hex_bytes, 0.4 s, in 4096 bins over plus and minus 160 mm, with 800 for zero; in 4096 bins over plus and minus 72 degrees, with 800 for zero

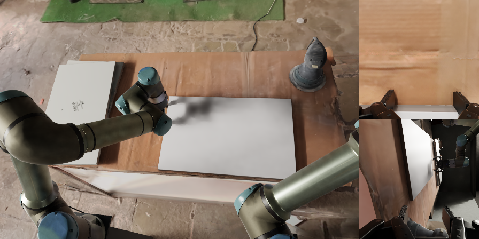R 557 927 475, -92 31 26, -27 -95 17, 56. L -243 1072 577, -1 100 0, 12 0 99, 87. Camera 1073, -14 88 45, 99 16 0

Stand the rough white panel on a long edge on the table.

8E750B6286876897C65BB6428A27F77FF7FD839008
